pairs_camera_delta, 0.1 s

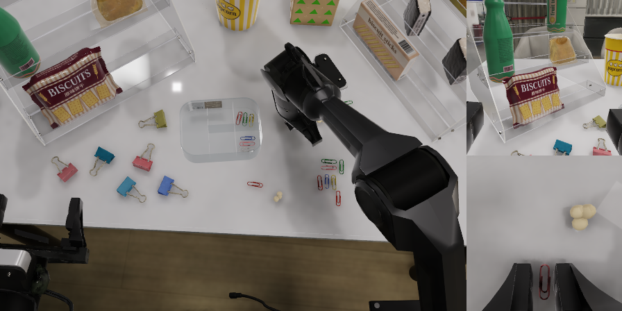R 115 -74 925, 17 24 96, 48 83 -29, 13. L -277 71 693, 5 -92 39, 100 7 4, 90. Camera 850, 0 -36 -93

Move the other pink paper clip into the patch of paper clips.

R: position x=-1 y=+2 z=+2 rotation rx=-0.4 ry=+0.0 rz=+0.1 grip=-7 | L: position x=+0 y=+0 z=+0
